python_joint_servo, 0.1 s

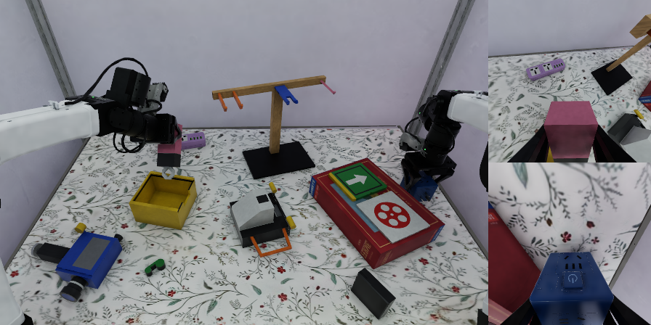R joints -7 132 112 -73 0 -14, 434 -453 51, -3 0 -100, 12 -99 -1, 59. L joints -21 106 87 -24 1 -13, 483 205 186, 68 -29 -68, -24 -96 17, 50. Camera -166 0 647, 76 2 -65, 1 -100 -1
right.servo_j([-0.123, 2.302, 1.961, -1.268, -0.005, -0.245])
right.gripper.move(0.059)
left.servo_j([-0.371, 1.843, 1.512, -0.412, 0.026, -0.218])
left.gripper.move(0.050)

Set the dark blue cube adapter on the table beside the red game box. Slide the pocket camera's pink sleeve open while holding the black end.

right.servo_j([-0.131, 2.320, 1.956, -1.227, -0.002, -0.259])
right.gripper.move(0.044)
left.servo_j([-0.403, 1.797, 1.458, -0.269, 0.034, -0.221])
left.gripper.move(0.035)
